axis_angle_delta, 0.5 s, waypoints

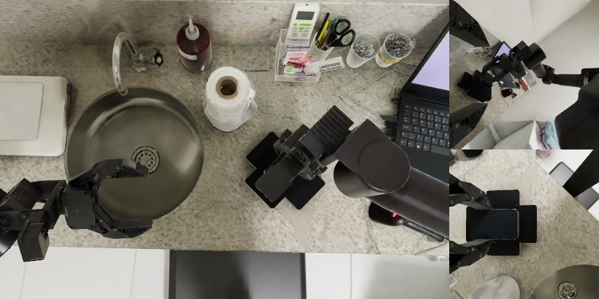R 354 -99 224, -1 1 -100, 71 71 0, 58. L 257 174 378, 7 -99 -9, -81 -1 -59, 103. Camera 227 53 1072, 17 0 -98, 2 -100 0

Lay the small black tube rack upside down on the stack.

right position: 0.1 -0.2 0.0; rotation: -0.82 0.12 -0.56 0.3; gripper: 1.7
left position: 0.1 0.1 0.0; rotation: 0.86 0.38 -0.34 0.5; gripper: 10.3
